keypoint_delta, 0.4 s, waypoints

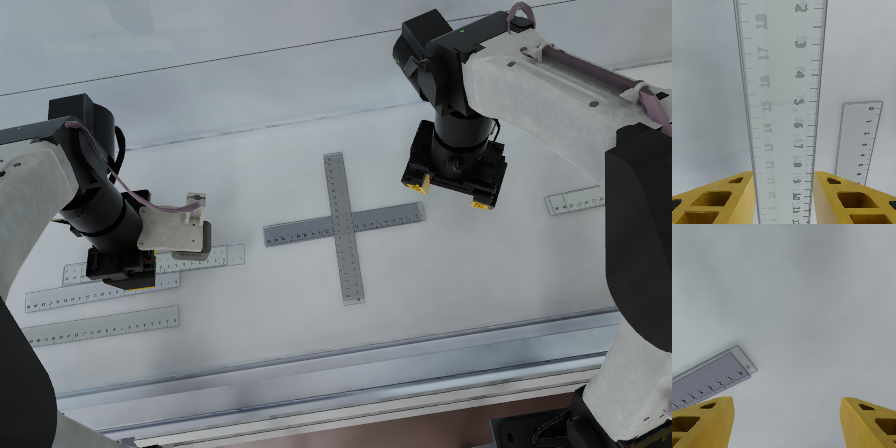R 91 649 314, 2 100 -4, 93 -3 -35, 53. L -288 661 235, 1 100 -7, 10 -7 -99, 27. Camera 717, -7 92 39, 100 8 0

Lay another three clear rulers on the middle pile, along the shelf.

R634495510516499540475502470 L636481537498503520496498509
